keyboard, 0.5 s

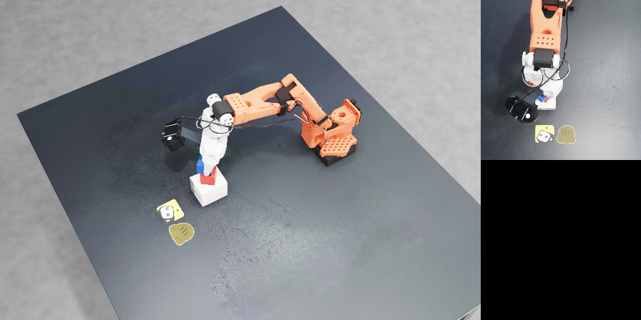R -66 949 677, -20 98 -10, -9 -12 -99, 28. Camera 1049, 0 81 59, 100 0 0

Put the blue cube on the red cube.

> s1 q1 z20
